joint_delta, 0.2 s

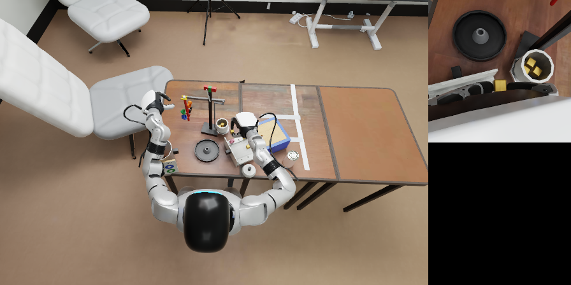R joints -30 -51 43 -6 -16 26 19, 419 -91 119, 6 51 -86, 97 16 16, 17, tips -19 120 167, -20 148 171, -20 111 95, -39 113 88, -57 125 83. L joints -44 32 -14 12 30 62 -33, 495 195 228, 47 -61 -64, 81 58 5, 22, tips 5 118 169, 5 152 171, 13 112 98, 34 115 95, 53 125 92. Camera -173 -20 1067, 49 1 -87, 4 -100 0

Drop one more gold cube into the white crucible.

R433590505541502657534483t500500500i500500500l500500500 L500500500500500500500504t500500500
